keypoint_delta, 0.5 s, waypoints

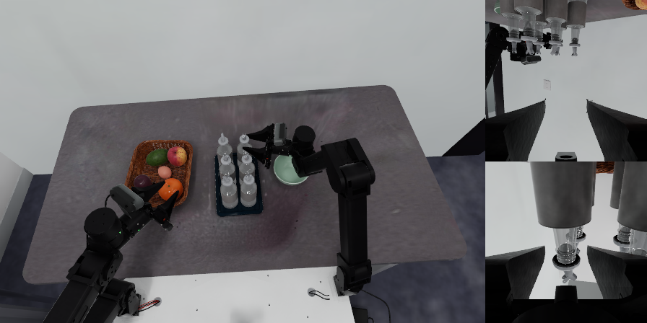R 5 778 539, -99 -4 14, -14 -4 -99, 49. L -204 675 319, 59 15 79, -81 5 59, 49. Camera 920, -1 86 51, 100 1 0

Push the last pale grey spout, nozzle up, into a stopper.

R555463493501496505500501496 L499500500498500503505500498
